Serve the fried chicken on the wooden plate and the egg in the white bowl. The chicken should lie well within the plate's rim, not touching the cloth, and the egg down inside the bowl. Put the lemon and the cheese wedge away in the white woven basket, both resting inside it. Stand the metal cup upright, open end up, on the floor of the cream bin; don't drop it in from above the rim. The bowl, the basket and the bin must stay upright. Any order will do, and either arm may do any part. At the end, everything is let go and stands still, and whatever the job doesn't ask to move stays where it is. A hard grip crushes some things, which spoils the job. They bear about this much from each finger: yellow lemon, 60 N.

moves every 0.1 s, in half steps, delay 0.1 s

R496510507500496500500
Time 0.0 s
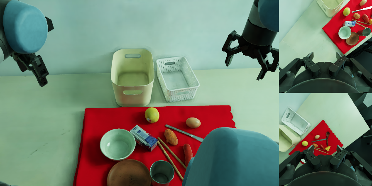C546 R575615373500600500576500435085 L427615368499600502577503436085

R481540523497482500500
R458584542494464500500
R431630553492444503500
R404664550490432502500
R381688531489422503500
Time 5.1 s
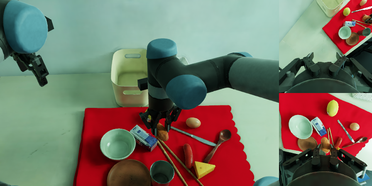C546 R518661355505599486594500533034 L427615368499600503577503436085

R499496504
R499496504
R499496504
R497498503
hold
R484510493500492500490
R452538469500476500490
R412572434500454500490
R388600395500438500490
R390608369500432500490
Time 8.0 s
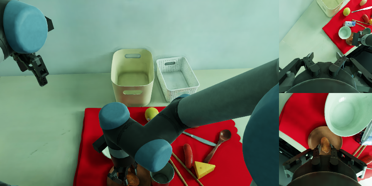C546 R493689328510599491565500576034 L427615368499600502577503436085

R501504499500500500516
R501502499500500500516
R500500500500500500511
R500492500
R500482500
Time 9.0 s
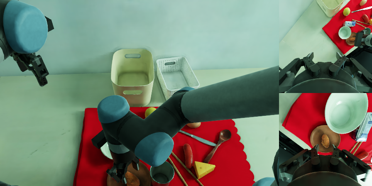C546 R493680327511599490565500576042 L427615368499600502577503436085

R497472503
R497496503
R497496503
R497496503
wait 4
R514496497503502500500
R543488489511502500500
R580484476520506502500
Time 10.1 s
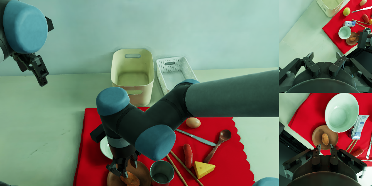C546 R494674327510599492565499576034 L427615368499600502577503436085

R601488468527506503500
R599498467526508505500
R571502476520506502500
R535504489510504501500
R510502498
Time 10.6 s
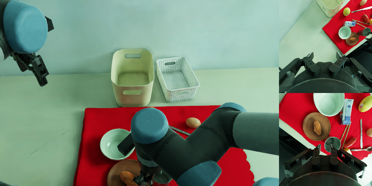C546 R512672321508599509568488572034 L427615368499600502577503436085

R503504500
R503504497
R503504497
R501502499
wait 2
R501512499
R500524500
R500532500
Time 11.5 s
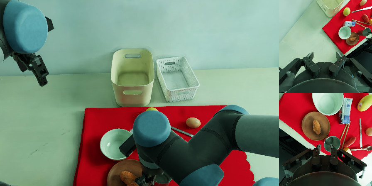C546 R513674321508599509568488572034 L427615368499600502577503436085

R500532500
R500532500
R500532500
R500524500
R501518499
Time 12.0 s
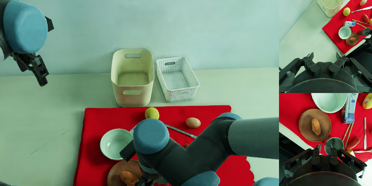C546 R513680321508599509568488572034 L427615368499600502577503436085

R500508500499500499466
R500506500499500499466
R500502500500500500467
R500500500500500500482
hold
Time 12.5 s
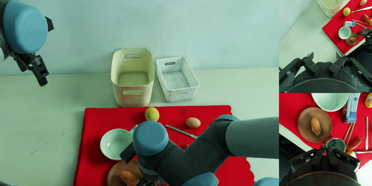C546 R513682321508599509568488572005 L427615368499600502577503436085

R500498500500500500495
R500488500500500500495
R500476500
R499450501
R499432501
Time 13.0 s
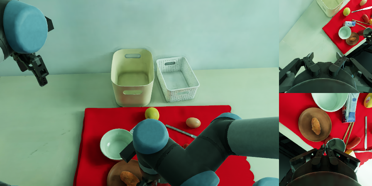C546 R513680321509599509568488572005 L427615368499600502577503436085

R492416529
R490414554
R485412574
R487412575
R490444548
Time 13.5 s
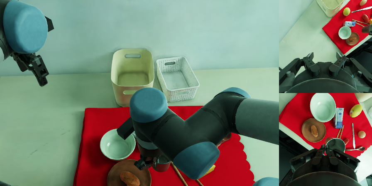C546 R512662330509599509568488572005 L427615368499600502577503436085

R495474523
hold
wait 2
R493492513
R477478545499492501495
R458460595499484501495
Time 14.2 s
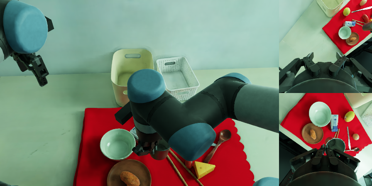C546 R510656336509599509568488572005 L427615368499600502577503436085

R441446645499476501495
R433442689500470500495
R432444724500466500495
R440456748500462500495
R456470758499462501495
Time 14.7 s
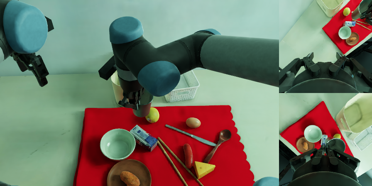C546 R497645374506599510551488585005 L427615368499600502577503436085

R473488751500464500495
R489502734500468500495
R502512702501472499495
R509516657500478500495
R510514597501486499495
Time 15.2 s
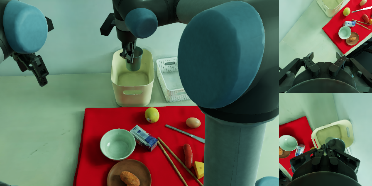C546 R492643426503599512528488595005 L427615368499600502577503436085

R506508544500494500495
R502504510
hold
hold
hold
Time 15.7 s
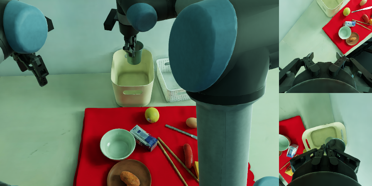C546 R493644435502599512523488596005 L427615368499600502577503436085

R503508497
R507514493
R507524493
R504526496
R500528500
R500532500
R500534500
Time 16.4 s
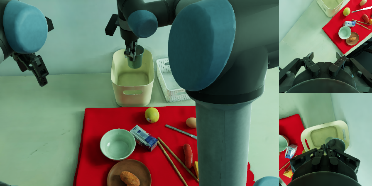C546 R494649434502599512524488596005 L427615368499600502577503436085

R501534499
R501534499
R500536497
R500536497
R501536499
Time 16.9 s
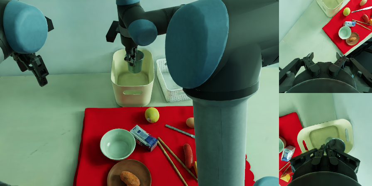C546 R494656434502599512524488596005 L427615368499600502577503436085

R501536499
R501536499
R500536497
R500536497
R500536497
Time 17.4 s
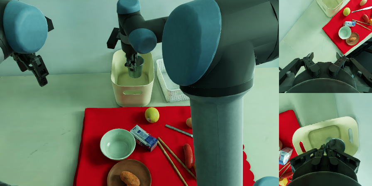C546 R494663434502599512524488596005 L427615368499600502577503436085

R500536497
R500536497
R500536497
R500534497
R500534497
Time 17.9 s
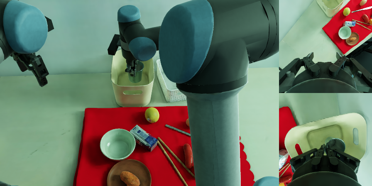C546 R494671434502599512524488596005 L427615368499600502577503436085

R500536497
R500536497
R500536497
R500536497
R500528497
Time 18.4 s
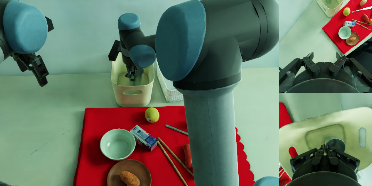C546 R494678434502599512524488596005 L427615368499600502577503436085

R500520497
R500512497499500499520
R500508497499500499520
R500504497499500499520
R500502497500500500510
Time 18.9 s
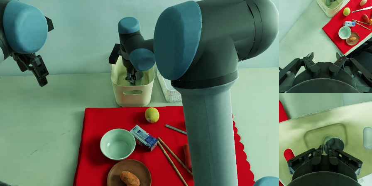C546 R494681434503599512524488596020 L427615368499600502577503436085

R499490499
R499478499
R500452500
R500432500
R500406500501500501540
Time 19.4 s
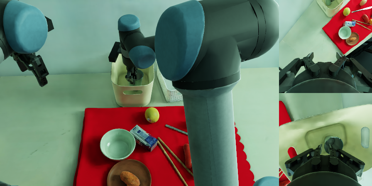C546 R494677433503599511524488596025 L427615368499600502577503436085

R500394500501500501540
R515394478501500501540
R528404458500500500540
R539410441500500500535
R539412441501500499523
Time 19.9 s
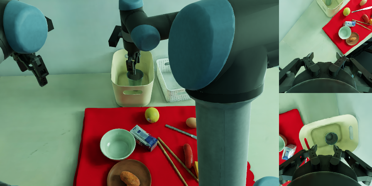C546 R497656429503599511524489597068 L427615368499600502577503436085

R528442461503500500511
R514474483
R504496498
R501496499
hold
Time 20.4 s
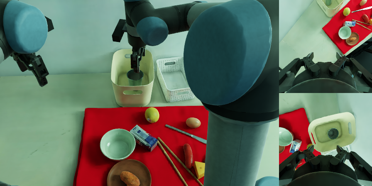C546 R501647423503599512524488596085 L427615368499600502577503436085

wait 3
R511502494497502500500
R540508477496512499500
R580516449493528499500
R618526418490544499500
R644538391487554499500
R654550362486562498500
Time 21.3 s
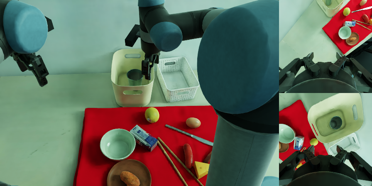C546 R516651412505600506541492591085 L427615368499600502577503436085

R653562337484570496500
R641570317483574495500
R624578306483574495500
R601584301484572493500
R576586308484568493500
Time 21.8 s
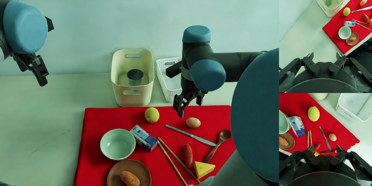C546 R548666373507599489582500557085 L427615368499600502577503436085

R551582326486562495500
R531572353487552496500
R516558389490540496500
R508536430494524497500
R503516470499510499500
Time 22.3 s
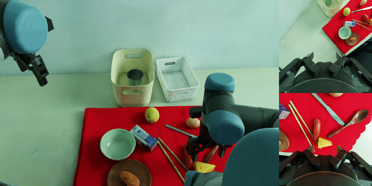C546 R557682339504597477598500518085 L427615368499600502577503436085

R501504493
hold
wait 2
R500510500
R500520500
R500528500
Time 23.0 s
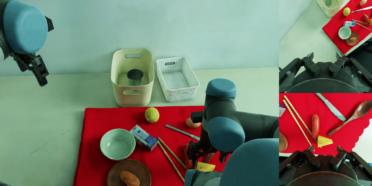C546 R558684337504597477599500515085 L427615368499600502577503436085

R500528500
R500528500
R500528500
R500522500
R500516500
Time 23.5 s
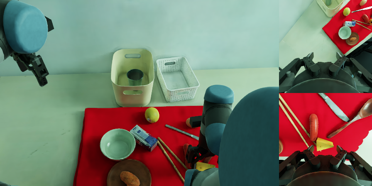C546 R558690337504597477599500515085 L427615368499600502577503436085

R500508500499500499460
R499506499499500499460
R499502499500500500460
R500500500500500500460
R500488500500500500460
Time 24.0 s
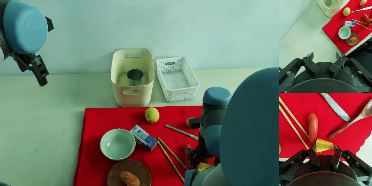C546 R558692337504597476599500515062 L427615368499600502577503436085

R500476500500500500460
R500448503500500500460
R500430503
R498416531500488500490
R496416557501478501490
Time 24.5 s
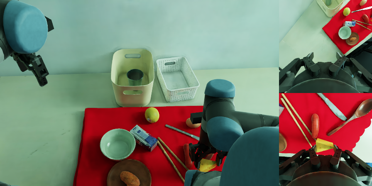C546 R558683337504597475599500516061 L427615368499600502577503436085

R496444551501480501490
R498474523501492501490
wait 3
R502494510501496499490
R504484537501486499490
R508470576501474501490
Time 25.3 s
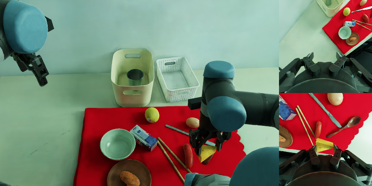C546 R557674344506597477597500526061 L427615368499600502577503436085

R509458619503460503490
R508452653503448503490
R503454678503440500490
R497462700503434500490
R488476711503432500490
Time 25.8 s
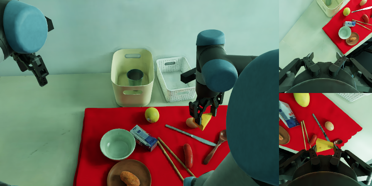C546 R559664374513597482581500558060 L427615368499600502577503436085

R479490716500430500490
R471506709499432499490
R465518695499434499490
R463526671500442497490
R464530641500450497490
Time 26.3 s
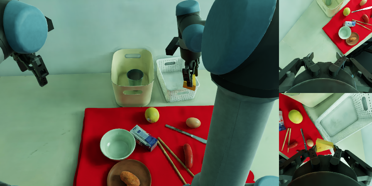C546 R553664420521597491541500591060 L427615368499600502577503436085

R469528606500464497490
R479520566499476499490
R490510529499490499490
R496504507
hold
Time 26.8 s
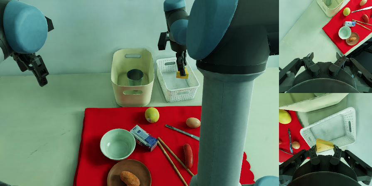C546 R548668438524597495520500598060 L427615368499600502577503436085

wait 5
R504506501
R506512503
R506522503
R503530500
R504534498
R503534497
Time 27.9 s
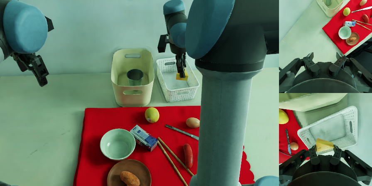C546 R549671439524597495519500598060 L427615368499600502577503436085

R503534497
R503536497
R503536497
R503534497
R503534497
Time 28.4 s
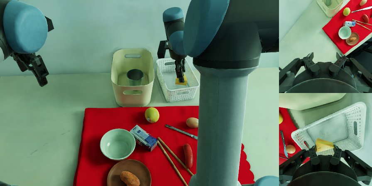C546 R549679439524597495519500598060 L427615368499600502577503436085

R503534497
R503536497
R504534496
R504534496
R503534497
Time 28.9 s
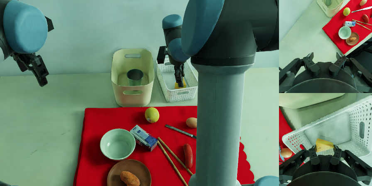C546 R549686439524597495519500598060 L427615368499600502577503436085

R503528497
R503520497
R504512496500500500518
R503508497500500500518
R503504497500500500518
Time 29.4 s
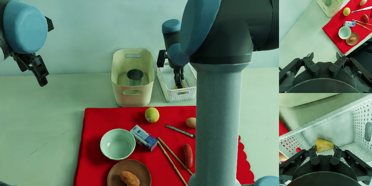C546 R549690439524597495519500598063 L427615368499600502577503436085

R503502497500502500513
R503490497
R503478497
R501448499
R501426501
